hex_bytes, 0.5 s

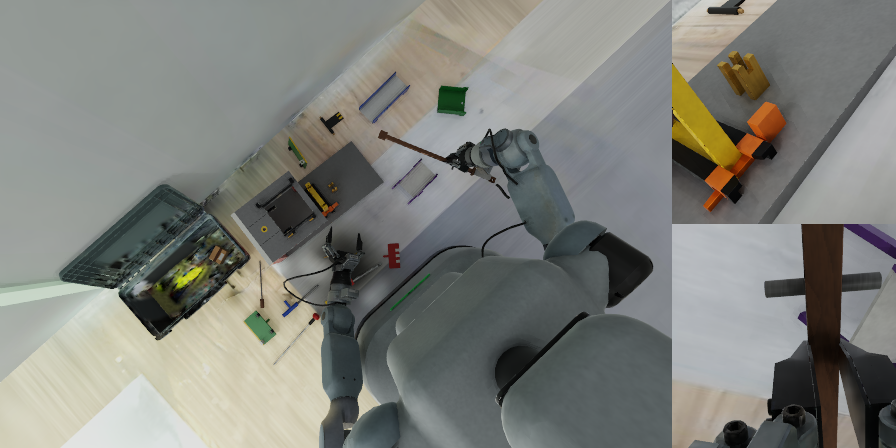R 370 1165 282, -31 94 13, -39 0 -92, 12. L 34 1192 51, 8 28 96, 91 38 -19, 101. Camera 1283, 0 100 6, 100 0 0

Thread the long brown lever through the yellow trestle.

4FD8668CA6B07F4452FFF8007FE800800800800000
